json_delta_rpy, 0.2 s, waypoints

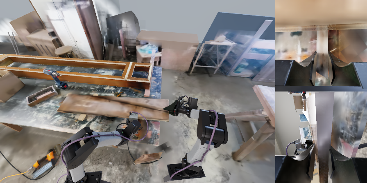R 381 -266 118, 56 77 -30, -10 -30 -95, 25. L 307 -11 33, 78 -22 -59, -26 -97 1, 23. Camera -70 -33 852, 67 -3 -74, -8 -100 -3

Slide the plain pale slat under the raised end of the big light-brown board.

{"right": {"position": {"x": -0.1, "y": 0.2, "z": 0.6}, "rotation": {"roll": -0.3, "pitch": 0.2, "yaw": 0.1}, "grip": 0.00}, "left": {"position": {"x": 26.5, "y": -21.2, "z": 4.7}, "rotation": {"roll": -3.5, "pitch": -3.7, "yaw": -1.7}, "grip": 0.00}}
